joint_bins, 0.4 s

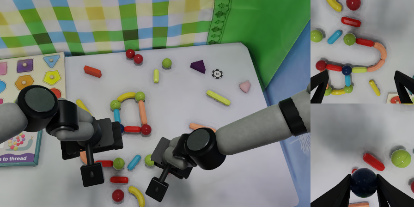R joints -78 36 -109 -128 -16 34 -52, 233 -28 81, 1 -1 -100, 57 82 -1, 34. L joints -90 66 -100 -120 -31 -33 -54, 274 160 171, -1 -1 -100, -9 100 0, 89. Camera 43 40 830, 46 -5 -89, -11 -99 0

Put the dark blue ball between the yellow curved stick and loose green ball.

149 86 132 141 129 157 125 79 120 141 137 141 108 76 148 255
